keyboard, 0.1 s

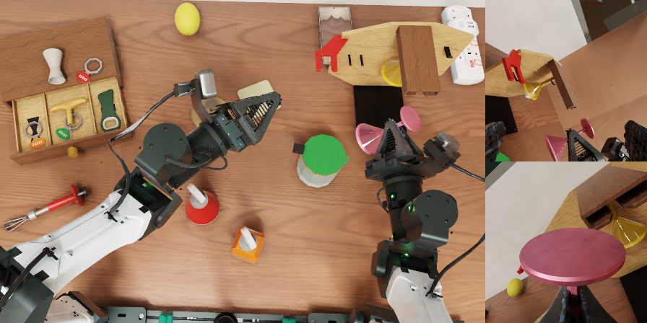R 259 661 287, -4 4 100, 85 53 1, 8. L 35 598 305, 78 -3 62, 28 -88 -39, 85. Camera 869, 0 95 32, 100 0 0

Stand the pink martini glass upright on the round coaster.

R> a8 r2 k1 j4 x8 L> s1 x1
